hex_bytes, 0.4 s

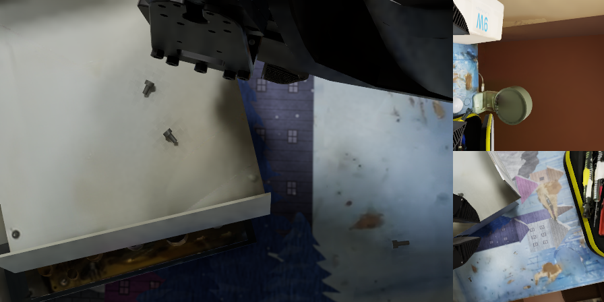R -16 732 184, 0 100 0, 96 0 -26, 17. L -266 641 298, 8 28 96, 100 0 -9, 94. Camera 854, -4 98 17, 100 4 0

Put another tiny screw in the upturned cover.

8F19929178157FD7FBC07800800800800800800000
